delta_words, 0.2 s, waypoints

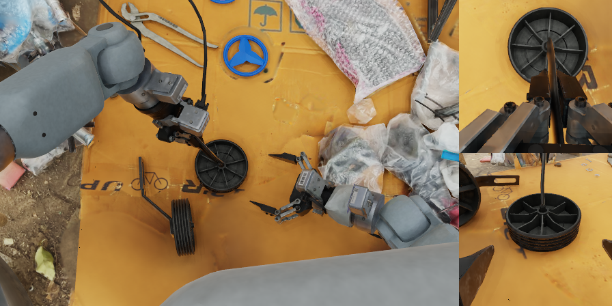R 60 1123 245, -86 37 36, 39 0 92, 101. L -56 1079 300, 42 87 -24, -40 -6 -91, 6. Camera 1170, 0 97 26, 100 0 0

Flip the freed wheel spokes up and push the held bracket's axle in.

R right 0 tipaway 0 open 1 L right 2 down 1 near 1 cw 1 close 6
